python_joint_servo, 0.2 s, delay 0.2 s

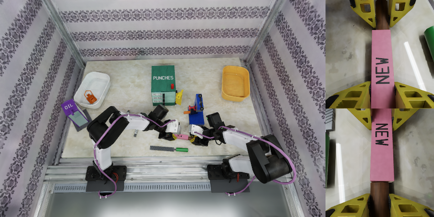R joints 20 73 19 -12 -36 -52, 175 -143 15, 11 65 -75, 98 -18 -1, 18. L joints -48 109 51 -1 38 44, 195 -51 17, -17 -71 -68, -98 21 2, 22. Camera -162 3 957, 49 1 -87, -1 -100 -2
right.servo_j([0.348, 1.278, 0.325, -0.215, -0.620, -0.913])
right.gripper.move(0.018)
left.servo_j([-0.831, 1.909, 0.893, -0.017, 0.666, 0.765])
left.gripper.move(0.022)

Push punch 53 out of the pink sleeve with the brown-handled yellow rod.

right.servo_j([0.347, 1.279, 0.326, -0.213, -0.621, -0.915])
right.gripper.move(0.038)
left.servo_j([-0.847, 1.920, 0.898, -0.002, 0.659, 0.761])
left.gripper.move(0.040)
